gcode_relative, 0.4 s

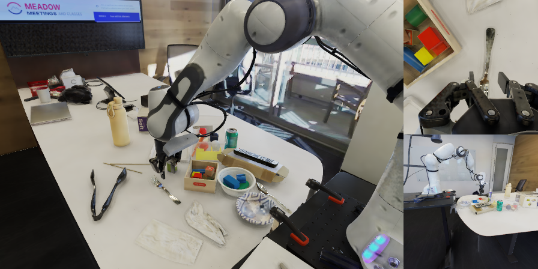R 648 156 90, -3 -3 -100, -8 100 -2, 46. Camera 12 542 648, 67 -58 -46, -65 -76 2

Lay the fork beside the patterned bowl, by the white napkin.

G91 G1 X3.1 Y9.7 Z-2.5 A0.1 B-0.5 C-1.0 S46.2
